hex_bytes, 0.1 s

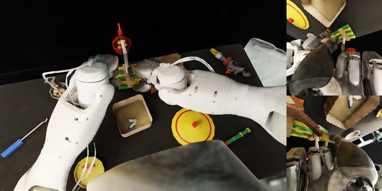R -38 681 365, -32 95 5, 17 10 -98, 13, tips -50 -81 196, -48 -102 197, -28 -75 100, -8 -78 94, 10 -86 82. L -91 621 356, 13 99 10, -32 -5 94, 14, tips -44 84 192, -43 105 192, -26 77 97, -6 80 93, 13 86 84. Camera 788, 0 91 42, 100 0 0

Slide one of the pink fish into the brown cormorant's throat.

7FB8008038007F68019327BA8898317D0791825800800800800800800800800800800800800800800800D7E800800800800800800800800800800800800800800800
